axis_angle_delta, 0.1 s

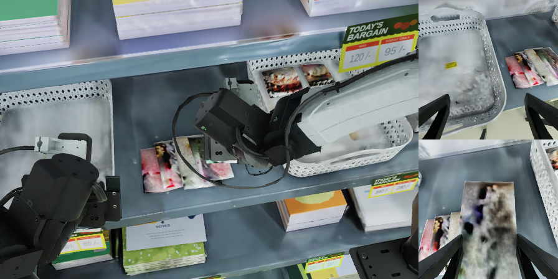R 269 -37 83, 72 10 -69, 0 -99 -15, 64. L 186 213 124, 79 -16 -59, -20 -98 0, 92. Camera -205 86 695, 60 -12 -79, -19 -98 0

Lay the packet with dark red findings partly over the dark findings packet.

right position: -0.5 -0.9 -3.6; rotation: -0.48 0.80 0.35 5.6; gripper: 6.2
left position: 0.0 0.0 0.0; rotation: 0.59 0.74 -0.32 0.1; gripper: 9.2
